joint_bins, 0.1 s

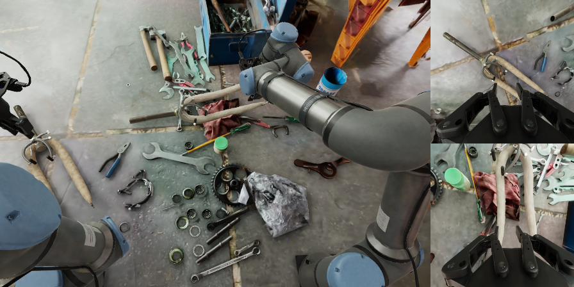R joints -67 -121 -86 -57 101 -82, 673 -191 83, 2 22 -98, 97 24 8, 44. L joints -51 -87 -111 -72 90 54, 427 570 181, -1 0 -100, -26 -97 1, 48. Camera 12 -6 880, 47 -4 -88, -2 -100 4

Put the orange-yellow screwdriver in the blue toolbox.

128 132 121 125 130 120 130 128 128 128 128 128 128 140
